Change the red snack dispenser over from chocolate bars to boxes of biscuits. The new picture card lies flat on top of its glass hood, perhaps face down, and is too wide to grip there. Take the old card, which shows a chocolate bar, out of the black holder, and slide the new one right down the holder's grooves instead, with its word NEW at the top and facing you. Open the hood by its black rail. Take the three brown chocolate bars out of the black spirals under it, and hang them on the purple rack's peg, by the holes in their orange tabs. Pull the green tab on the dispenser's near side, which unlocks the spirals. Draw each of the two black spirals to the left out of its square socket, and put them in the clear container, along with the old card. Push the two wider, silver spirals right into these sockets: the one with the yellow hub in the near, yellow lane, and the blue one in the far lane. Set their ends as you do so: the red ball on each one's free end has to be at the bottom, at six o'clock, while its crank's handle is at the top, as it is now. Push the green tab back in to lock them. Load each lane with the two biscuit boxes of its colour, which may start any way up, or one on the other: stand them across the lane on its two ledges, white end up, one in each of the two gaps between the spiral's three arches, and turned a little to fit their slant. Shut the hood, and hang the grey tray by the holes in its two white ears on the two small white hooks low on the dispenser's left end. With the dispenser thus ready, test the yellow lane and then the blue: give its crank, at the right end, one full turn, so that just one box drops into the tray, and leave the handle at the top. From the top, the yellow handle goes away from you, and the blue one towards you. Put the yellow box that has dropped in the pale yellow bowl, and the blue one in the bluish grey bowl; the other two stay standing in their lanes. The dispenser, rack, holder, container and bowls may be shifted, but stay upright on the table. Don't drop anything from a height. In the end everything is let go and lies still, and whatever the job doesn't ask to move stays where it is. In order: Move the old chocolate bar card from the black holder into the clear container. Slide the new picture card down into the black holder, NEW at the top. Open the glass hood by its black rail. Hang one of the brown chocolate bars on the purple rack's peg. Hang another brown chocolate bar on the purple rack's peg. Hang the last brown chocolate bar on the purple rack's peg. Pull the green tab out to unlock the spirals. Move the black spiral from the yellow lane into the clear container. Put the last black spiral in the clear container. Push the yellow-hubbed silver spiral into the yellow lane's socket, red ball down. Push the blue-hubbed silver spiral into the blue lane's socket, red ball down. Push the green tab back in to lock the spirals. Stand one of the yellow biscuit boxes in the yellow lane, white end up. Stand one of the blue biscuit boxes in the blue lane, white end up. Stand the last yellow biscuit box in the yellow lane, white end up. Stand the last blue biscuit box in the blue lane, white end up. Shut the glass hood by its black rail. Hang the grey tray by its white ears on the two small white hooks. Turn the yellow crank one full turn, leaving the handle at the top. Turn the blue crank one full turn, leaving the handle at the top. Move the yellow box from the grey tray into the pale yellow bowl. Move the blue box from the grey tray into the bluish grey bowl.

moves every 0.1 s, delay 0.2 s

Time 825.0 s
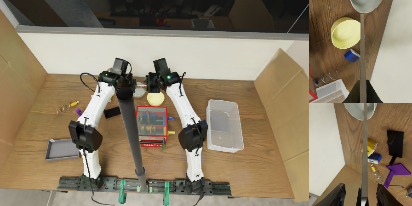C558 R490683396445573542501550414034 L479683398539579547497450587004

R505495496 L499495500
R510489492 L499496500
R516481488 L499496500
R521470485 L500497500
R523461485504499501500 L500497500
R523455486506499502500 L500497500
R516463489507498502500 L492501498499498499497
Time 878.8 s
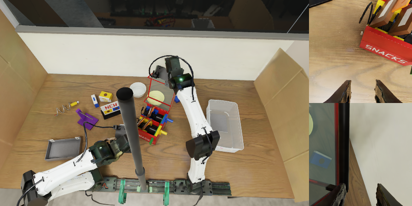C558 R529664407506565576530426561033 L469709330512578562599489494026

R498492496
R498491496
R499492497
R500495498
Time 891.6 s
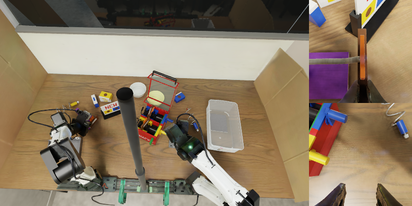C558 R538705334507582557599500488033 L409730361533572561587502451009

hold
hold
L499501501
L496503502
L494504503
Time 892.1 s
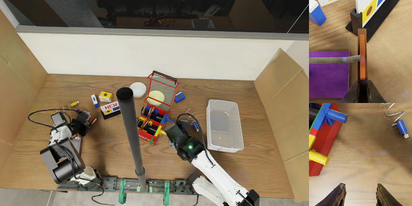C558 R538705334507582557599500488033 L409730361533573560587502451009

L493503504
L491502505
L488501506
L483500509
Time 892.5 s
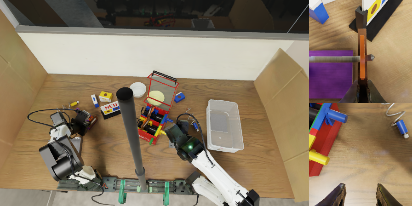C558 R538705334507582557599500488033 L406731363533573560587501451009

L480500511
L487500507
L489499506
L491498505
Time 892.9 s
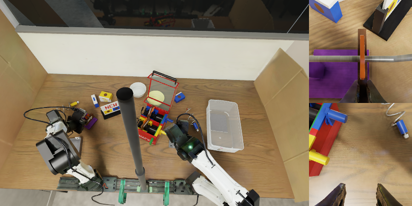C558 R538705334507582557599500488033 L399732367531573561588502452009

L489499507
L494499505
L496499503
L497499502
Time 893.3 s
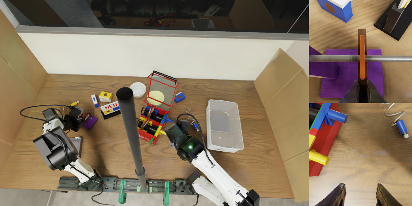C558 R538705334507582557599500488033 L395732369531573561588503452009

L496499503
L496500503
L496500503
L497500502
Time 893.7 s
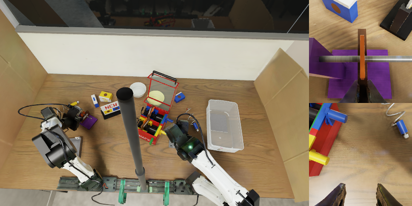C558 R538705334507582557599500488033 L393731370531573561588503452009

hold
L502499500
L503499499
L504499499
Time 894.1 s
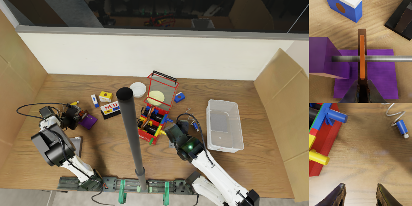C558 R538705334507582557599500488033 L391732371531573561587503452009

L504500499
L504500499
L503500499
L502500499
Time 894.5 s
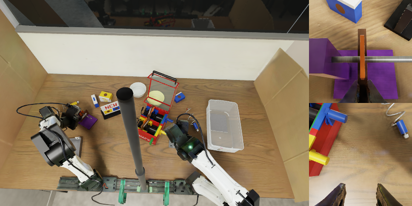C558 R538705334507582557599500488033 L391731371532573561587502451009

hold
hold
hold
hold
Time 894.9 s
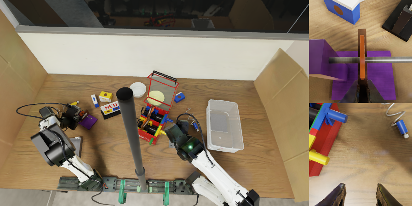C558 R538705334507582557599500488033 L392731371533572561587502451009

L500501500500500501516
L500501500500500501516
L500501500500500501512
hold
hold
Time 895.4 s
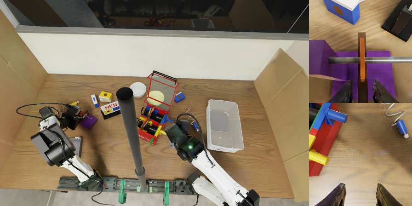C558 R538705334507582557599500488033 L392731371533572561587502451023

hold
L498495493
L495489487
L491480481
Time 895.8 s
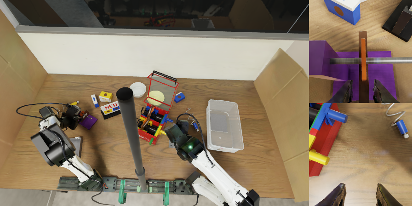C558 R538705334507582557599500488033 L392731371533572561587502450023

L487468481502500502500
L488462486505501505500
L491462489507502506500
L508471492507503506500
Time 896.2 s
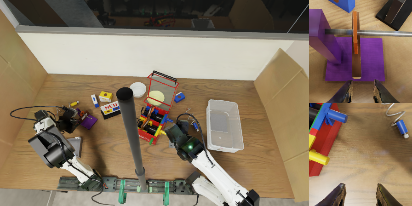C558 R538705334507582557599500488033 L389728363534574558588496452023

L520478494506502506500
L540484493506502506500
L555490490504502504500
L562494487502501503500
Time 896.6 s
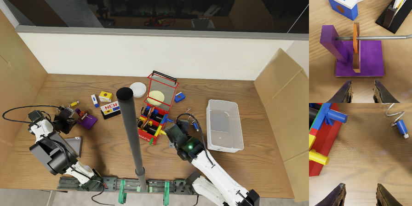C558 R538705334507582557599500488033 L392720361530572563586508450024

L559495486501498503500
L558497486500497503500
L557498485499496502500
L554500485499494502500
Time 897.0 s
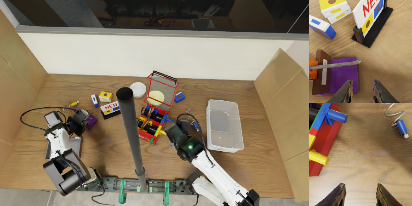C558 R538705334507582557599500488033 L414716358529569566582518445024

L549502486499493502500
L542503487498492502500
L536504488497491502500
L530505490498490503500
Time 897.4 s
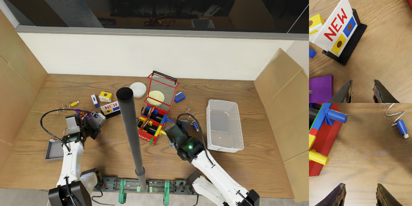C558 R538705334507582557599500488033 L434713353530568567577524442024

L527504491499489503500
L524505492499489504500
L523504493500489504500
L522503494501489504500
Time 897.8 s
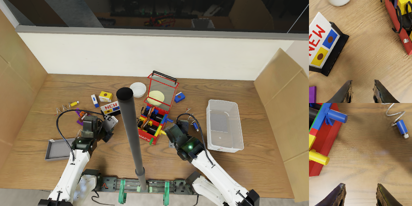C558 R538705334507582557599500488033 L449713350528568567575528440024

L521501495502488504500
L523500496503488504500
L525496497504489504500
L530492499505489505500
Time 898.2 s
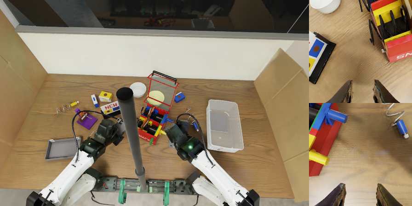C558 R538705334507582557599500488033 L462713346526569567573532439024

L535485501508489504500
L540481501509489503500
L541482500509489503500
L533482505509489501500
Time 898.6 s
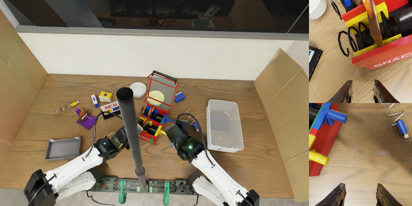C558 R538705334507582557599500488033 L479714342520571568568540438024

L524486508509490500500
L511493514508491499500
L506497518507492499500
L500496514505494499500
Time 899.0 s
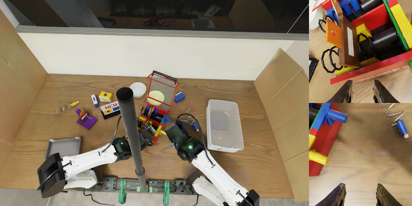C558 R538705334507582557599500488033 L488714342516568571569544442024

L498494509504495499500
L496490507504495498500
L496490506504495499500
L496490506504495499500
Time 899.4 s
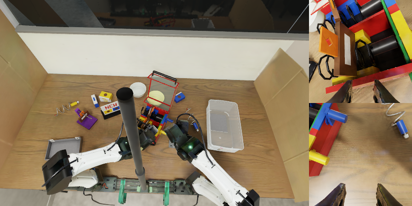C558 R538705334507582557599500488033 L490715344516567572569544443024

L496490506504495499500
L497492505503496499500
L498494504502497499500
L499497502
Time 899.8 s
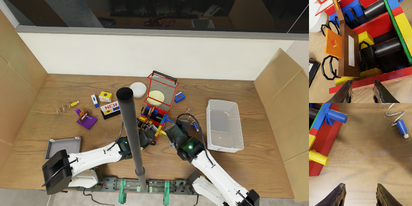C558 R538705334507582557599500488033 L489714345514565574571546446024

hold
hold
hold
hold
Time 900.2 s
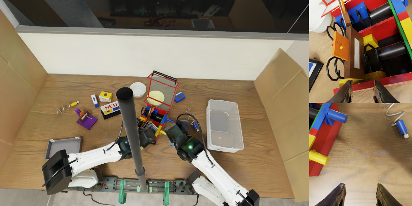C558 R538705334507582557599500488033 L489713346513564575572546448024

L498494499498501496500
L495487499495501493500
L492482499492501486500
L494479498490502480500
L493489496487503476500
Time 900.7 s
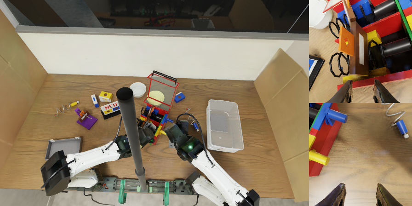C558 R538705334507582557599500488033 L485711346513567573575541448024

L494499493484505473500
L498508492485506477500
L502517490486507481500
L509525492489508489500
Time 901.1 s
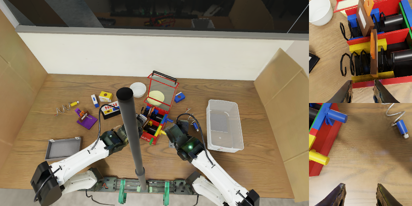C558 R538705334507582557599500488033 L480705349528569567585516449024

L512528496491507493500
L511524495494506497500
L505523492494505500500
L502518491495504500500
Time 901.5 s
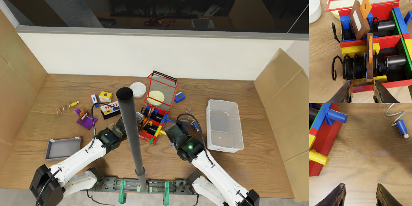C558 R538705334507582557599500488033 L483708350537569562584504445024

L502515492496503500500
L501515493496503500500
L501515493496503501500
L501512494497502501500
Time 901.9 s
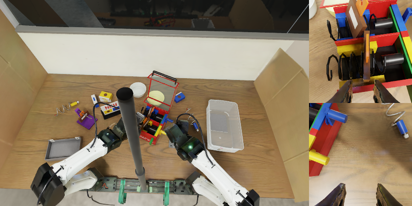C558 R538705334507582557599500488033 L483709349538570560583503444024

L501507496
L501504498
L501501499
hold
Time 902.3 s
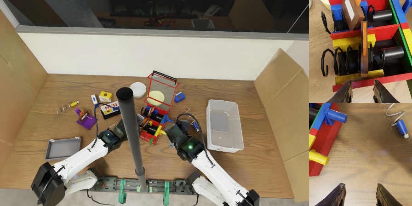C558 R538705334507582557599500488033 L483712348538572558582502443024

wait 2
L502504503
L504508506
L505512508
L505513508499501500500
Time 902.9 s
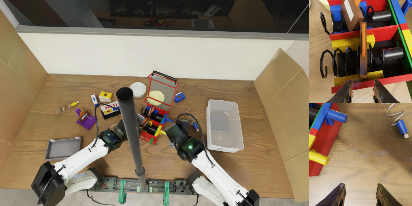C558 R538705334507582557599500488033 L484714350539571558582502443024

L504508505
L503507505
L503507506
L502508506
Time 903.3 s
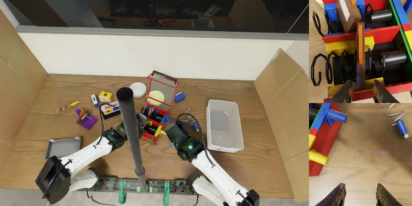C558 R538705334507582557599500488033 L486716351540571557582501442024

L500507504
L500505504
L501505506
L502506506
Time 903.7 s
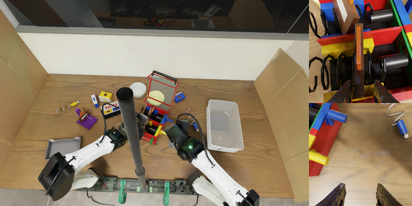C558 R538705334507582557599500488033 L488719353540571557582500442024

L501506505
L500503504
L499501503
L499500502
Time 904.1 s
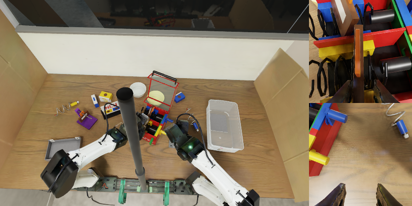C558 R538705334507582557599500488033 L488720354540572557582501442024

L499499502
L498499502
L498499502
hold
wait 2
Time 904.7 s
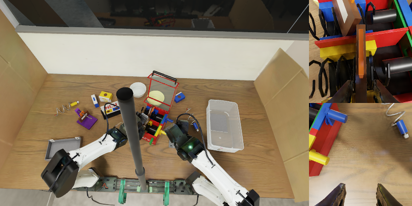C558 R538705334507582557599500488033 L488720354539572557582501443024

hold
L501499500500500500476
L501499500500500500476
L501499500500500500492
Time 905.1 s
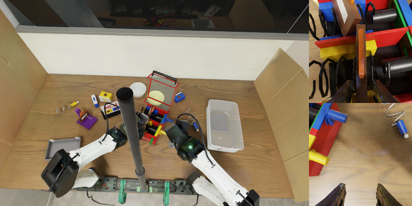C558 R538705334507582557599500488033 L488720354539572557582501442009

L501499500500500500492
L501499500500500500492
L501491500
L501482500
L501470501
L502459503503500498492
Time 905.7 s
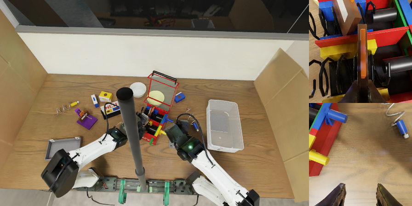C558 R538705334507582557599500488033 L487720353538574556582501442009

L499457504504500497492
L493462504505500496492
L478472505505499496492
L466480504505499497492
